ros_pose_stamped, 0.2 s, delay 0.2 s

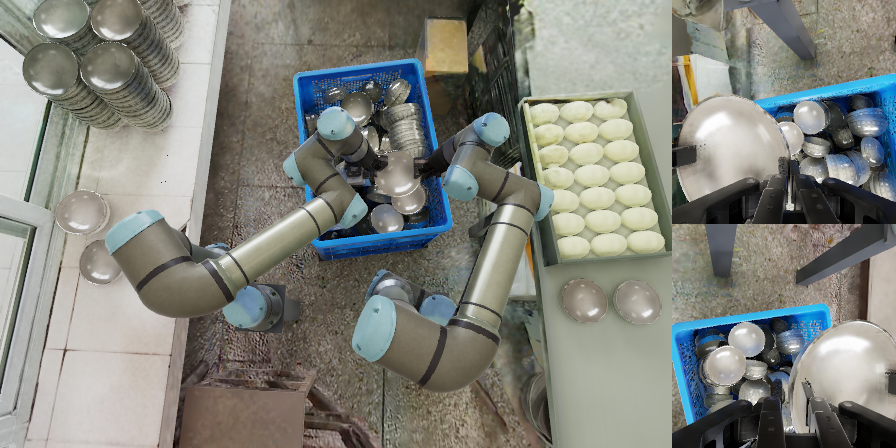R 401 -216 276, 0 34 -94, 0 94 34, 19. L 403 -78 280, 0 -35 -94, -1 94 -35, 4. Camera -6 -14 1343, 23 3 -97, 5 -100 -2
right_pose: {position: {x: 0.4011, y: -0.2158, z: 0.2762}, orientation: {x: 0.001, y: -0.985, z: -0.170, w: 0.001}}
right_gripper: {position: 0.0194}
left_pose: {position: {x: 0.4032, y: -0.0784, z: 0.2800}, orientation: {x: 0.002, y: -0.984, z: 0.177, w: 0.001}}
left_gripper: {position: 0.0040}

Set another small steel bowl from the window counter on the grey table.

right_pose: {position: {x: 0.4009, y: -0.2160, z: 0.2762}, orientation: {x: 0.001, y: -0.985, z: -0.170, w: 0.001}}
right_gripper: {position: 0.0000}
left_gripper: {position: 0.0039}
